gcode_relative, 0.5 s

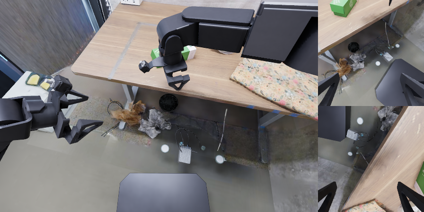R 562 -28 117, 3 -17 -99, 98 22 -1, 99. L 405 222 154, 46 -61 -65, -80 -60 0, 99. Base. Camera 215 26 510, 50 0 -87, 0 -100 0

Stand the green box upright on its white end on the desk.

T1 G91 G1 X0.0 Y0.0 Z0.0 A0.0 B0.0 C0.0 S99.1
M100 (base) 22.6 -10.8 0.9
